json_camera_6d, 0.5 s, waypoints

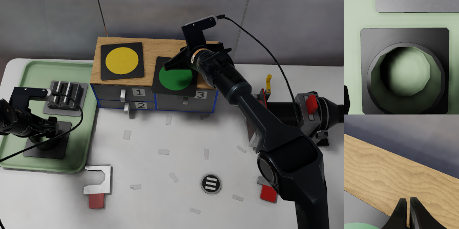R 35 -174 953, -29 -32 90, 92 -35 17, 3. L -368 36 943, 3 15 99, 100 7 -4, 99. Camera 956, 0 -45 -90
{"right": {"position": [0.035, -0.174, 0.953], "rotation": [-0.265, -0.878, -0.398, 0.920, -0.354, 0.167], "gripper": 0.003}, "left": {"position": [-0.368, 0.036, 0.943], "rotation": [0.076, -0.986, 0.151, 0.997, 0.070, -0.044], "gripper": 0.099}}

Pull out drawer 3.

{"right": {"position": [0.031, -0.112, 0.915], "rotation": [-0.671, -0.412, -0.617, 0.615, -0.774, -0.153], "gripper": 0.011}, "left": {"position": [-0.368, 0.037, 0.942], "rotation": [0.076, -0.985, 0.155, 0.997, 0.070, -0.043], "gripper": 0.100}}
